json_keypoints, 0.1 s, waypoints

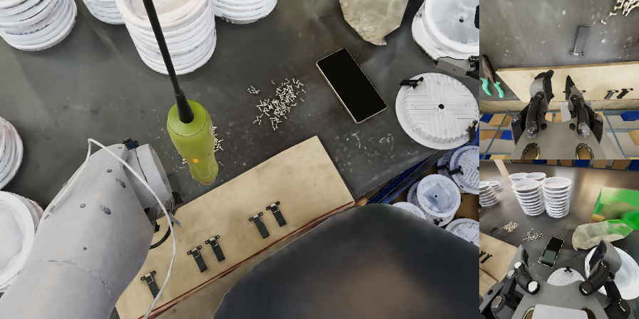R 354 -454 239, 90 36 -23, 37 -93 1, 121. L 359 106 54, 0 0 -100, -7 -100 -1, 21. Camera 193 31 791, 25 -14 -96, -48 -88 0
{"right": {"points": [245.6, -497.6, 266.6, 327.9, -389.0, 238.6, 380.2, -519.6, 239.4]}, "left": {"points": [359.0, 105.4, 174.2, 357.8, 85.4, 54.1, 360.6, 126.6, 54.3]}}

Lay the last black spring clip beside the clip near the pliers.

{"left": {"points": [370.3, 96.5, 173.7, 369.8, 76.2, 53.7, 370.1, 117.2, 53.8]}}
